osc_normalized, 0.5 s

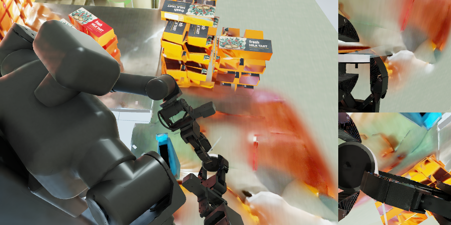R 349 -210 155, 70 56 -43, 64 -25 72, 83. L 347 -185 194, 13 -70 -70, -70 -56 43, 57. Camera -30 -362 1115, 37 39 -85, 73 -68 0

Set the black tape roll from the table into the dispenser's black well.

[0.000, 0.000, 0.000, 0.000, 0.000, 0.000, 0.20, 0.002, -0.026, -0.023, 0.000, 0.000, 0.000, -0.07]
